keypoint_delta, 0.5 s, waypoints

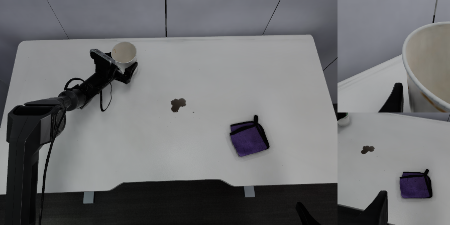R 288 480 20, -19 55 81, 97 -2 24, 100. L -155 780 510, 56 25 79, 82 -2 -57, 78. Camera 858, 0 93 37, 100 0 0

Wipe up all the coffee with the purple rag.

R500500500 L499500500517500488482500512
